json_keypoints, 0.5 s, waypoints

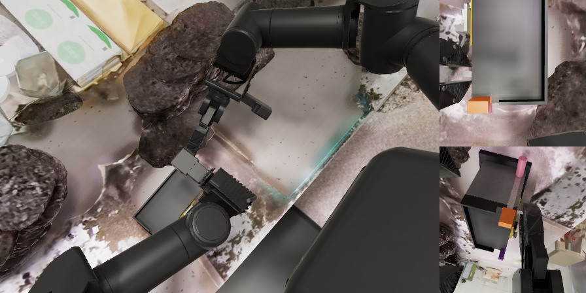R 393 -51 169, -17 80 -57, -32 50 80, 108. L 297 -18 89, 21 2 -98, 9 -100 0, 22. Camera 178 68 946, 22 -23 -95, -72 -69 0
{"right": {"points": [413.0, -147.1, 237.8, 413.5, -82.9, 118.0, 372.8, -18.4, 220.6]}, "left": {"points": [271.8, -20.9, 206.4, 298.8, -39.1, 89.0, 295.0, 2.4, 89.1]}}

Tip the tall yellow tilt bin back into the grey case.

{"right": {"points": [412.9, -147.1, 237.9, 413.5, -82.9, 118.0, 372.7, -18.3, 220.7]}, "left": {"points": [263.8, -22.6, 241.2, 290.6, -40.9, 123.8, 286.8, 0.7, 123.9]}}
